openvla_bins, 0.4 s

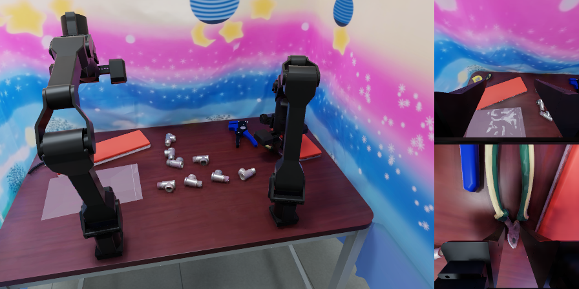R 218 19 1118, 0 83 56, 90 -25 37, 23. L -347 -181 907, -17 6 98, 98 -13 18, 86. Camera 676, 0 -82 -58

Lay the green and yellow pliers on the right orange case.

128 113 118 128 128 128 0 128 128 128 128 128 128 255
